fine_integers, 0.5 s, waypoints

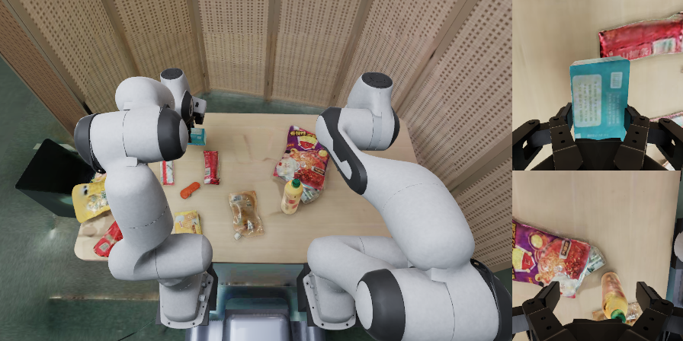R 327 -254 315, -1 2 -100, -100 2 1, 85. L 557 280 114, 0 0 -100, -100 9 0, 53. Camera -194 15 1151, 49 0 -87, 0 -100 1
32700,-25388,31500,-21882,22434,365,8498,55672,27969,11422,21121,-23206,24,5327

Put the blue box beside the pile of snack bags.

32698,-25389,31498,-21882,22435,366,8500,55783,35532,11393,21264,-23084,20,1355
